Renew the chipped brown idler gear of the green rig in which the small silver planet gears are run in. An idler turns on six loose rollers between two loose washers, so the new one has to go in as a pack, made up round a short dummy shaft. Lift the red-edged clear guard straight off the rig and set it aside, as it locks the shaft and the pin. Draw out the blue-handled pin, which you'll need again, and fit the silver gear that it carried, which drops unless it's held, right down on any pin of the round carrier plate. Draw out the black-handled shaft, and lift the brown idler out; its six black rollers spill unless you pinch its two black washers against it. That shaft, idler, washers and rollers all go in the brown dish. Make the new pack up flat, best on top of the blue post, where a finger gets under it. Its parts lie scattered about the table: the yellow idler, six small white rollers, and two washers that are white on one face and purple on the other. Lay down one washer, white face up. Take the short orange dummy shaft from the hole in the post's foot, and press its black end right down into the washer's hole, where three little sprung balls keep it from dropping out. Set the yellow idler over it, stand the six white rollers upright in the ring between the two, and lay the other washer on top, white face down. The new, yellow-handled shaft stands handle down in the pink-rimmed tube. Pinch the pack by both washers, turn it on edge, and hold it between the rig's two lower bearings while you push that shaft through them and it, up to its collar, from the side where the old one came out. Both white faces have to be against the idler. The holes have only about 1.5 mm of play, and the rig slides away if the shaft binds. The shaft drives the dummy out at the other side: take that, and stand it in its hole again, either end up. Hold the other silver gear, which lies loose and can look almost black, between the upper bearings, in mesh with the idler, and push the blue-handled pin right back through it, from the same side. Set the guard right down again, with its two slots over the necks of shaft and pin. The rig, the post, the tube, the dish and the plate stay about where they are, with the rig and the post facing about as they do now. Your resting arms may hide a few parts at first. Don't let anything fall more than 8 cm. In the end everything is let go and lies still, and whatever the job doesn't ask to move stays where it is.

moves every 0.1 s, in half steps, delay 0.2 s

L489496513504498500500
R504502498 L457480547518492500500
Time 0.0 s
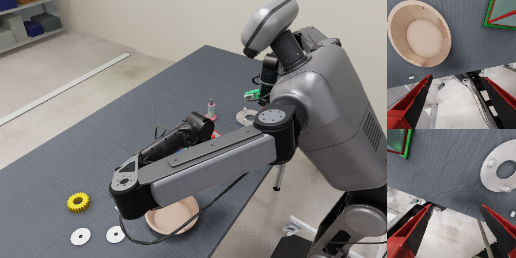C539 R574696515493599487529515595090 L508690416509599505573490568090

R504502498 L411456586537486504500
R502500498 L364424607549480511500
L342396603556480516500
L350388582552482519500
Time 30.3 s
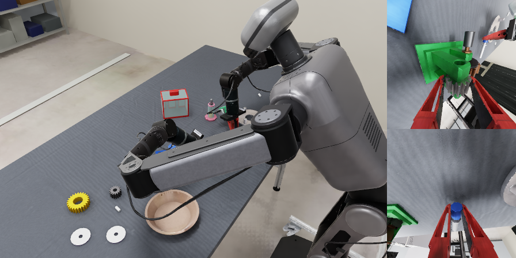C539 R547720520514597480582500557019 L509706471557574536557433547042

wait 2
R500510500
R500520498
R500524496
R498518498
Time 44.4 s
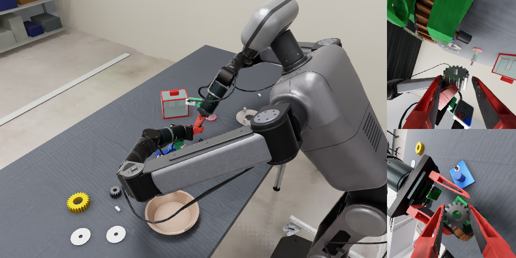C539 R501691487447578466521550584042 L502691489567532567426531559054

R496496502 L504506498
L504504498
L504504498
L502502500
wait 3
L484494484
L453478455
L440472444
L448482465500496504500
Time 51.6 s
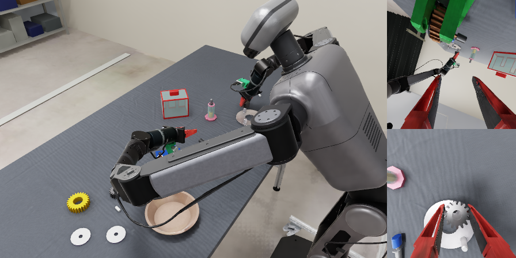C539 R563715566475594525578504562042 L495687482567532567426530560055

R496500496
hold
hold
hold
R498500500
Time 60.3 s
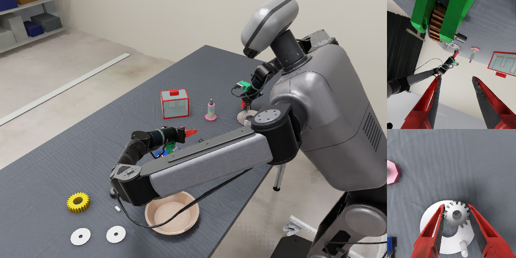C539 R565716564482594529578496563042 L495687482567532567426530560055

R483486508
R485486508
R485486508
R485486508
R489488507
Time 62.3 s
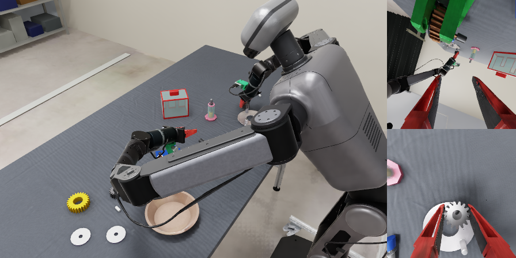C539 R563715565480593530576496565042 L495687482567532567426530560055

R512506499
R512506499
R512506499502504502490
R512506499504504504490
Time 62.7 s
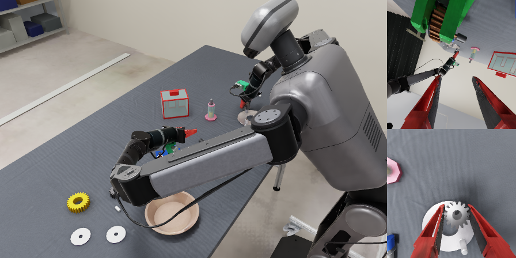C539 R563716564480593530576496565042 L495687482567532567426530560055

R514508499
R514508499505502506490
R512510501507502511490
R516510498507502511490
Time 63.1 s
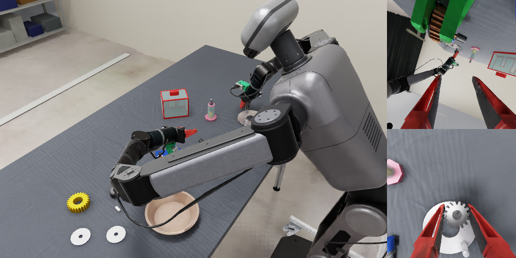C539 R563716564476591533577497564042 L495687482567532567426530560055

R516512498507502509490
R516514496505502506490
R515514494
R515514494
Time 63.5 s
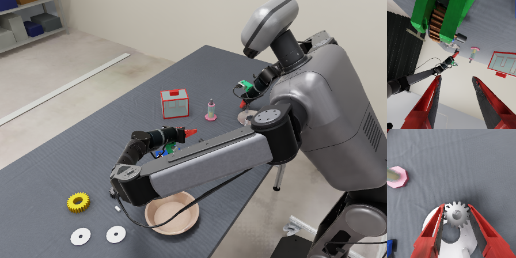C539 R562715565467586539577500564042 L495687482567532567426530560055

R514514495
R514514495
R514514497
R516512496
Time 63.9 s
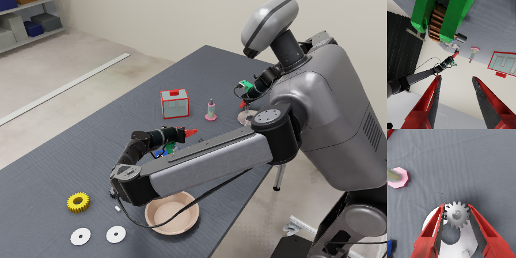C539 R562715565466585540577501564042 L495687482567532567426530560055

R514512497
R514512497
R514512497
R514512497
R514512497
R514512495
R514512495
R506504497497500488490
R500494496498500482490
R494490499498500484490
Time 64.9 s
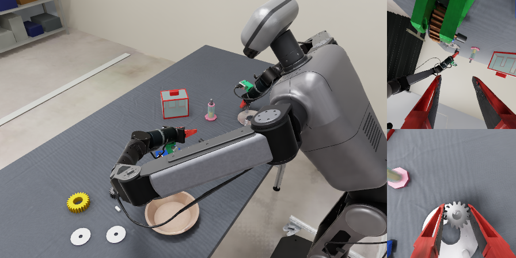C539 R563715565467586539576500564042 L495687482567532567426530560055

R490488499498498484490
R492484501498498480490
R486484503501498488490
R483486506
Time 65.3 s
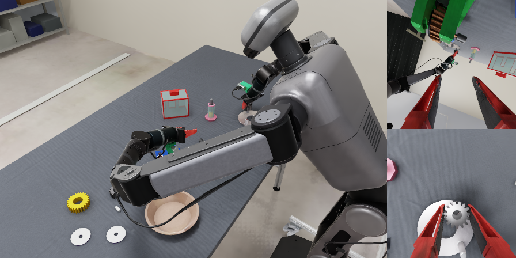C539 R566716564483592536576489563042 L495687482567532567426530560055

R485488506
R486488505
R486488505
R486488505
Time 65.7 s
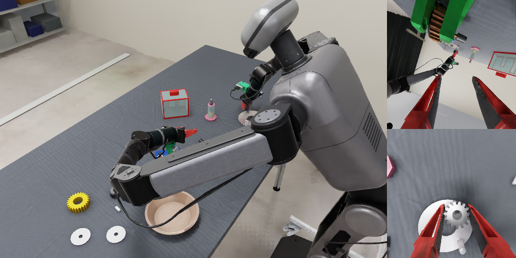C539 R565716563485592536576488564042 L495687482567532567426530560055

R490490505
R494494505
R496496504
R498498502
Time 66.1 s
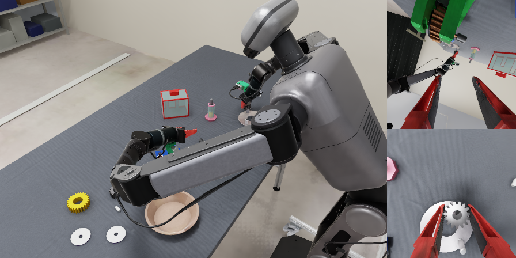C539 R564715564484592536576488564042 L495687482567532567426530560055

hold
hold
hold
R502500502
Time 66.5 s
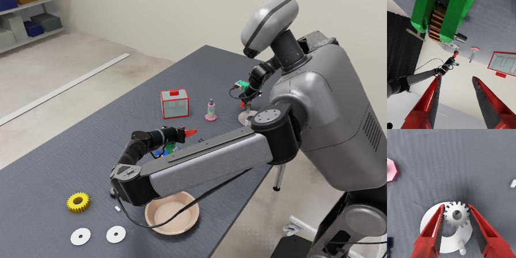C539 R564714564484592537576488564042 L495687482567532567426530560055

R504502502
R506504499
R506506497
R510508495
R510508495
R508506497
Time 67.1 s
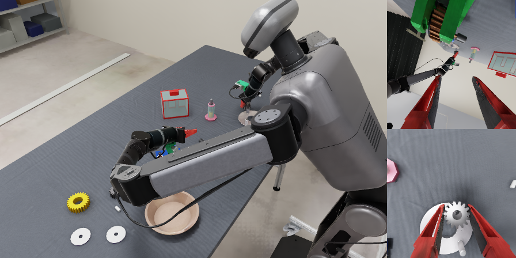C539 R564715564483591537576488564042 L495687482567532567426530560055

R510506497
R512506497
R512504497
R510504497498500502490
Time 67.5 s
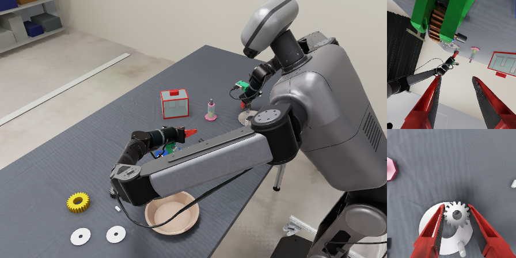C539 R564715564483591537575488564042 L495687482567532567426530560055

R510506497501500506490
R512508499501502512490
R512510497500502516490
R512508499500502516490
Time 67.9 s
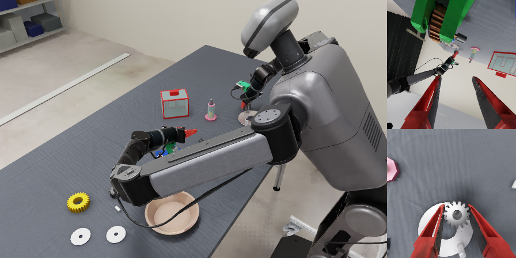C539 R564716564478590538576491565042 L495687482567532567426530560055

R514510499499502512490
R514512497499502510490
R514512495
R514512495
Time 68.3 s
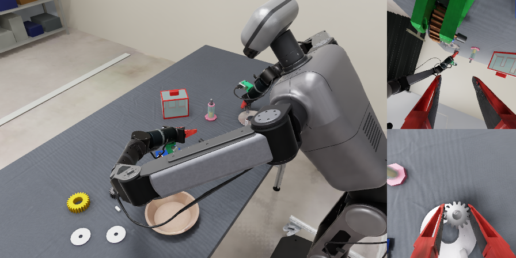C539 R564715564468586539576499565042 L495687482567532567426530560055

R514512495
R514512495
R514512495
R514512495
R512512495
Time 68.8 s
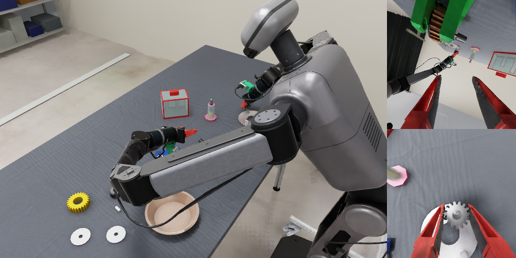C539 R564715564466585540576500565042 L495687482567532567426530560055

R512510495
R512510495
R512510495
R512510495
R512510495
R512510495
R512510495
R512510495
R512510495
R506502495493500489490
R498492498486500483490
R500488500484500480490
R494486501486498479490
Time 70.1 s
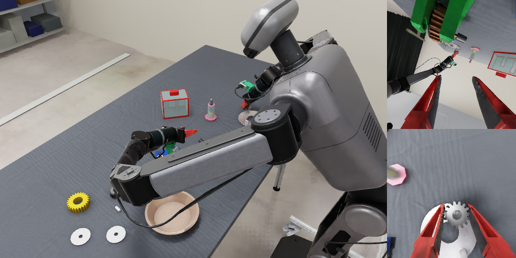C539 R565715564470588537576499565042 L495687482567532567426530560055

R486482503495498490490
R480484504
R486488503
R486488503
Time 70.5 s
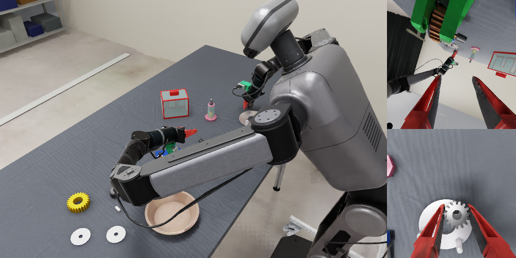C539 R567716564482594529577495564042 L495687482567532567426530560055

R486488503
R486488503
R488492501
R492496501
R496496500
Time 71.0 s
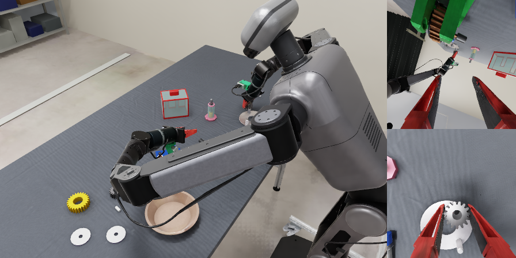C539 R566715564481594529577495564042 L495687482567532567426530560055

hold
hold
hold
hold
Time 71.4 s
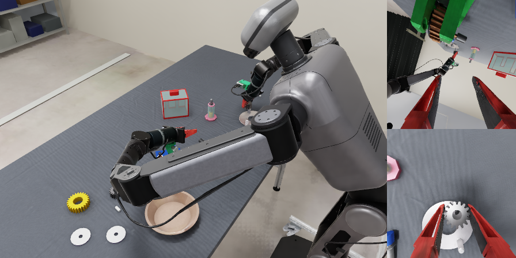C539 R565714564481594529576495565042 L495687482567532567426530560055

R502502500
R502504500
R504508498
R504510498
R506510497
R506508495
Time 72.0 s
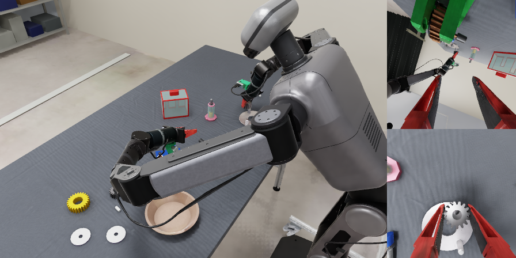C539 R565714564480593530576495565042 L495687482567532567426530560055

R506506495
R508506497
R508508497
R508508495500502502490
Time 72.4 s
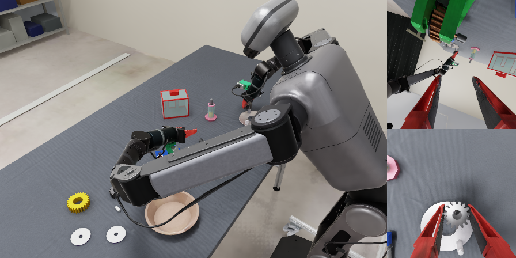C539 R565715564480593530576495565042 L495687482567532567426530560055

R508506495
R507508493503500506490
R508510497507500511490
R512510497509502513490
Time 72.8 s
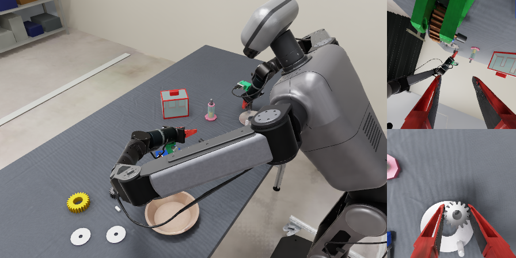C539 R565715564478592531576496565042 L495687482567532567426530560055

R514512495507502511490
R512510495507500511490
R512512495
R514512495
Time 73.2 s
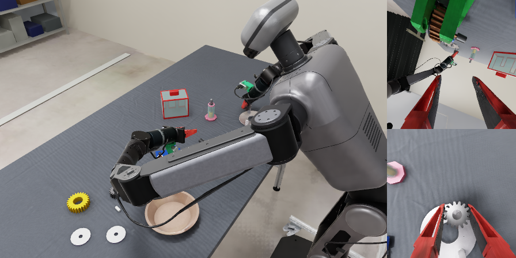C539 R564715564467586539576499565042 L495687482567532567426530560055

R511512493
R511512493496502496490
R511512493496502496490
R511512493
R511510493
R511510493
R509510493
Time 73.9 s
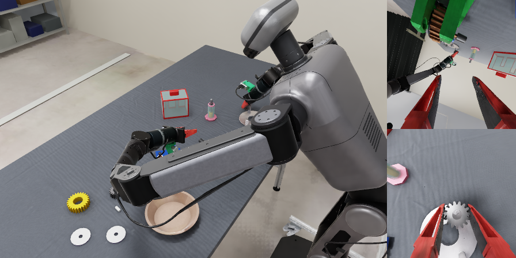C539 R564715564466585540575499566042 L495687482567532567426530560055

R510510495
R510510495
R510508495
R510508495
R512508497
R512508497
R510508497
R510510495
R506500497493500491490
R502490500488500483490
R504486502484500480490
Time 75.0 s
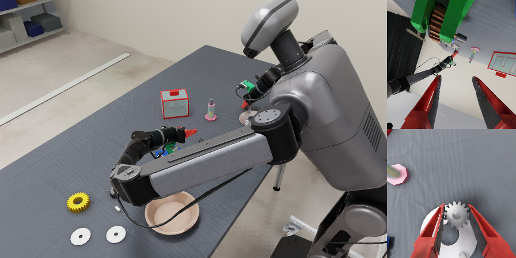C539 R565715564467586538575500566042 L495687482567532567426530560055

R500484504486500481490
R493484507495500490490
R481482510
R473480515507496507490
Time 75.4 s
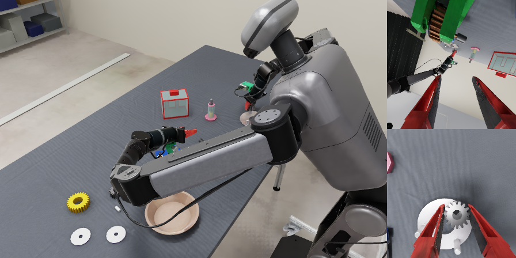C539 R570717562483595527577495564042 L495687482567532567426530560055

R475480515507496507490
R475480515507496507490
R475480515507496507490
R481486510505498506490
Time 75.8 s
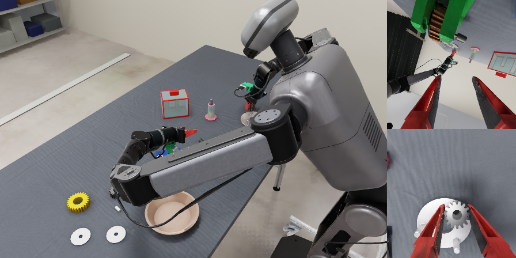C539 R569716562483595527576495564042 L495687482567532567426530560055

R490492505
R494496503
R496496502
hold
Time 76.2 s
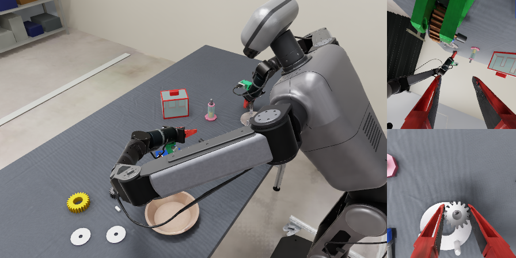C539 R567715564481594529576496565042 L495687482567532567426530560055

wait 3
R502502500
R506504501
R506504499
R510506497
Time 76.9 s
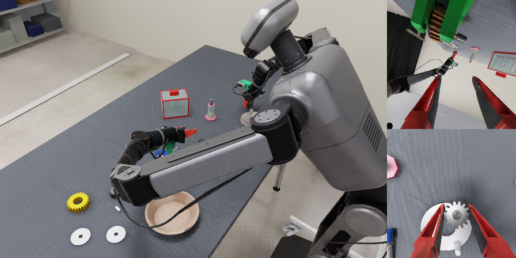C539 R566714564480594529576496565042 L495687482567532567426530560055

R512506497
R512508497
R514508497
R514508497
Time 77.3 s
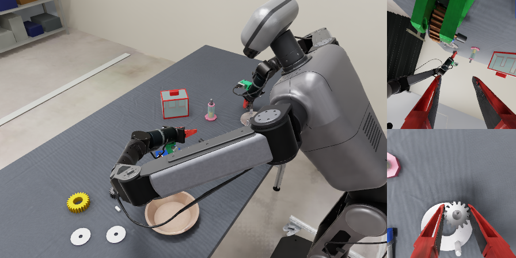C539 R567715563480594529575496566042 L495687482567532567426530560055

R514506499
R514506499
R514506499
R514508499502502500490
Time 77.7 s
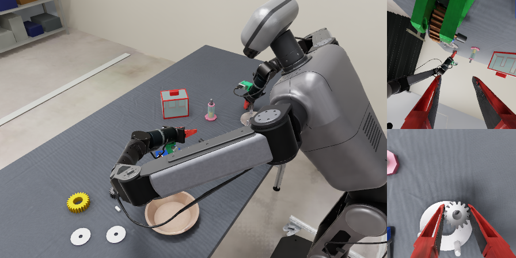C539 R567715563480594529575496566042 L495687482567532567426530560055

R512506499
R514506497
R514506499
R514504501
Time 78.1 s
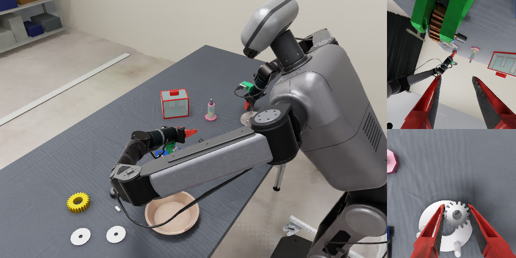C539 R568716562479593530575496566042 L495687482567532567426530560055

R514506501502502502490
R514508499505502506490
R514508497503502506490
R514510497505504508490
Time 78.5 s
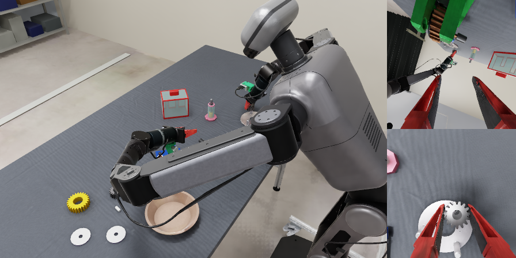C539 R568716562477592531575496566042 L495687482567532567426530560055

R514512497507504509490
R516514496507502507490
R515514494503500506490
R515516494500502504490
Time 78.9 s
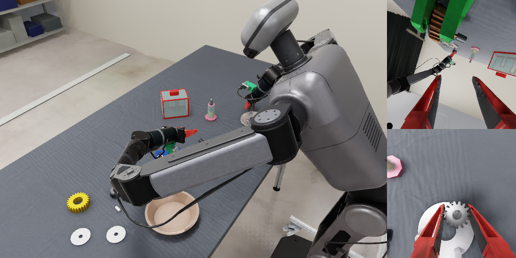C539 R568715562469588537575499566042 L495687482567532567426530560055

R515516494
R516516496
R516516496
R516516496
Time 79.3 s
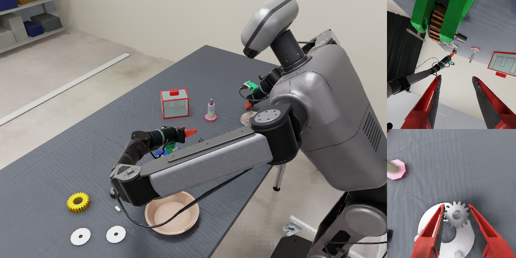C539 R568715562465585539575501566042 L495687482567532567426530560055

R516516496
R516514496
R516514496
R516516496
R516514496
R516514496
R516516496
R516516496
R516514496
R508506499500502498490
R500496502500500500490
R498494502
R500494502
R500494500
R498494502
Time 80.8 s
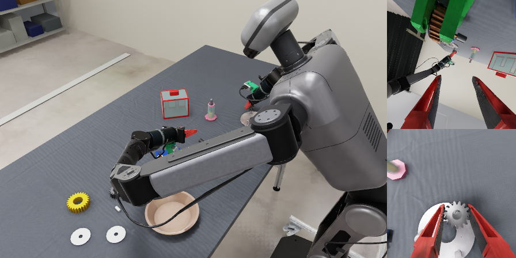C539 R568715562465585539575501566042 L495687482567532567426530560055

R498492502
R498494502502496500490
R500494500504492498490
R500494500506488495490
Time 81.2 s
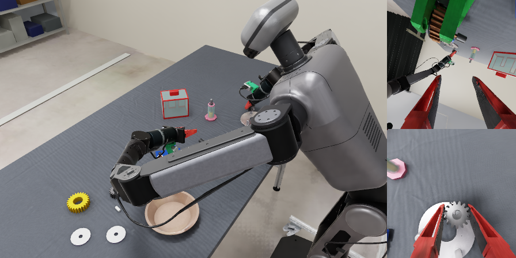C539 R568715562466586538575501566042 L495687482567532567426530560055

R500494498507484493490
R502496498507482491490
R502496496507482491490
R500496496507484491490
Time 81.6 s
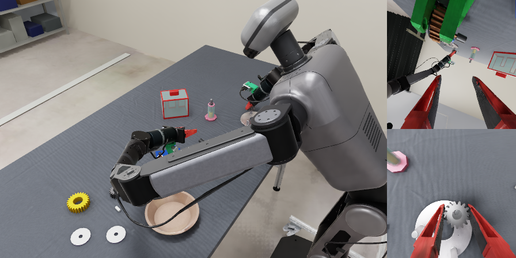C539 R569715561466586538567494574042 L495687482567532567426530560055

R500496498507484491490
R498496496503486494490
R498496496504490496490
R496494500502494500490
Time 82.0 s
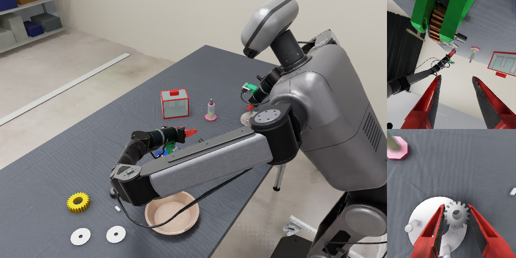C539 R570715561468587538558487580042 L495687482567532567426530560055

R496494500
R496496502
R496496502
R496496502
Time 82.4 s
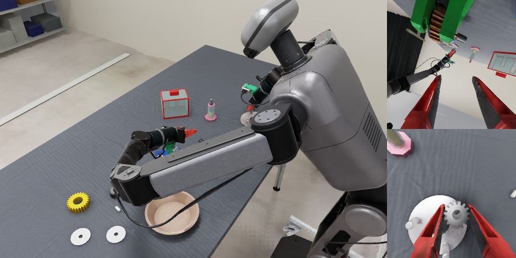C539 R569715560467587537555486582042 L495687482567532567426530560055

R496496502
R498496502
hold
hold
hold
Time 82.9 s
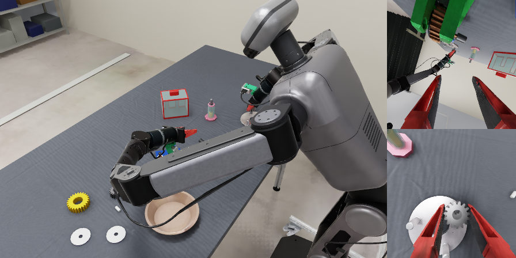C539 R569715560467587537555486582042 L495687482567532567426530560055

hold
R500500500
R502502500
R502504500
R504506500
R504508500
R506508501
R506508501
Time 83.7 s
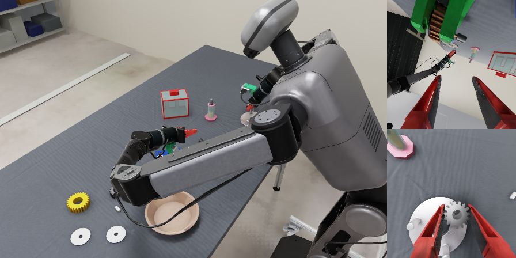C539 R568715561466586537555486582042 L495687482567532567426530560055

R508508503
R509506505
R509506505502502498490
R508506503
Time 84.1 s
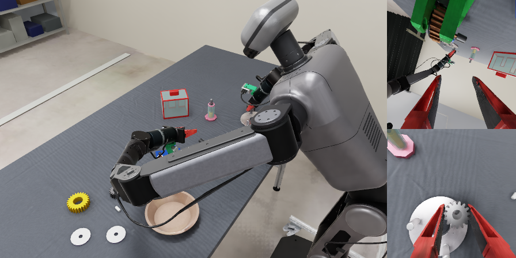C539 R569715560466586537555486583042 L495687482567532567426530560055

R508506501
R506508501498504498490
R506508503498506500490
R506508501496510502490
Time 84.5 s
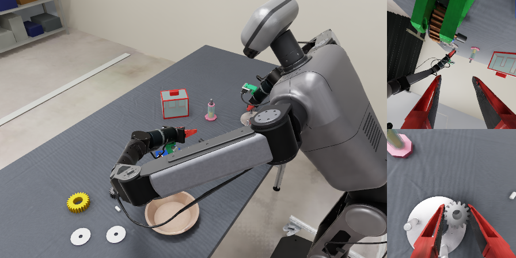C539 R569715561466586538555486582042 L495687482567532567426530560055

R506508499494510503490
R506508499496508500490
R506508499498506500490
R506508497
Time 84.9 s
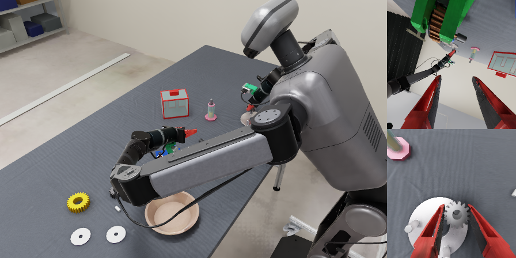C539 R569716561466586538560489580042 L495687482567532567426530560055

R506508499
R504506500
R504506500
R502504500
